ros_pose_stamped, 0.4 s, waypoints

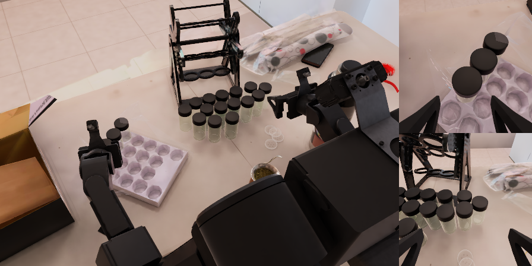R 439 -238 181, 93 -1 -38, -2 -100 -2, 99. L 548 304 119, 79 -21 -58, -26 -97 0, 57. Camera -118 344 897, 58 -30 -76, -47 -88 0
right_pose: {position: {x: 0.4387, y: -0.2385, z: 0.1814}, orientation: {x: -0.829, y: 0.014, z: -0.559, w: 0.002}}
right_gripper: {position: 0.0991}
left_pose: {position: {x: 0.5477, y: 0.3039, z: 0.1189}, orientation: {x: 0.881, y: -0.113, z: 0.456, w: 0.061}}
left_gripper: {position: 0.0573}

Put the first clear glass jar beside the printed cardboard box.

right_pose: {position: {x: 0.4386, y: -0.2407, z: 0.1824}, orientation: {x: -0.829, y: 0.014, z: -0.559, w: 0.002}}
left_pose: {position: {x: 0.5809, y: 0.2922, z: 0.0921}, orientation: {x: 0.880, y: -0.114, z: 0.457, w: 0.060}}
left_gripper: {position: 0.0582}
